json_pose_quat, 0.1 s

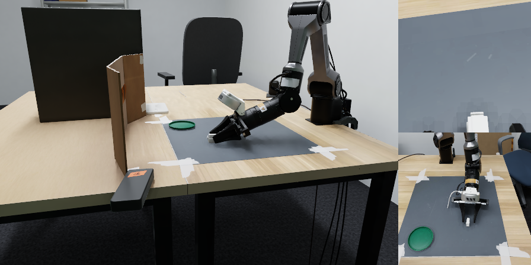R 408 134 20, 90 -6 -43, -6 -100 1, 35. Camera 622 932 300, -19 -93 -31, -98 20 0
{"arm": {"position": [0.408, 0.134, 0.020], "rotation": [0.020, 0.845, -0.020, 0.535], "gripper": 0.035}}

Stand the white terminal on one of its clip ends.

{"arm": {"gripper": 0.031}}
